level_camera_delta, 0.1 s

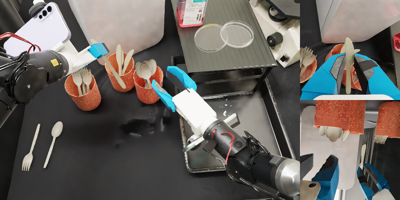R 18 533 346, -57 22 79, -81 1 -59, 30. L -142 487 397, 21 67 71, 85 -48 20, 14. Camera 715, -2 89 46, 100 3 0

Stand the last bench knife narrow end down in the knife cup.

R500500500500500500499 L534464547533537538494
